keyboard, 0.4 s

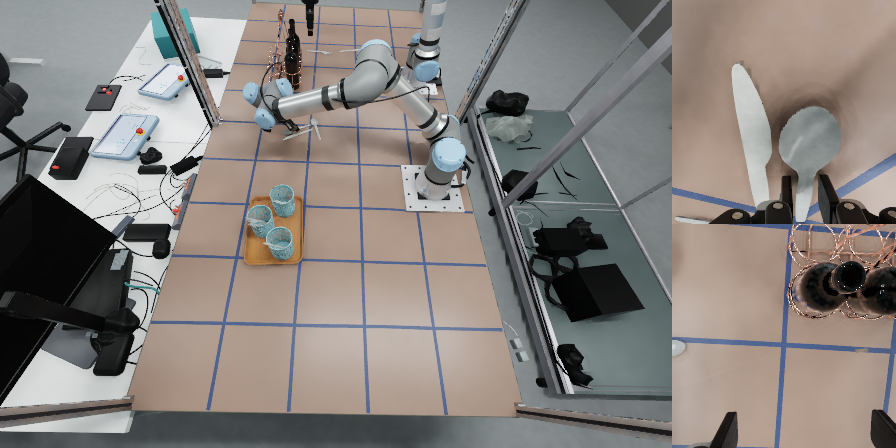R -88 701 1383, -3 100 4, -5 -4 100, 88. L -158 1010 1102, 50 82 28, -49 0 87, 22. Camera 1026, 4 87 49, 100 -4 0

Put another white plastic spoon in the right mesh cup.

L> x21
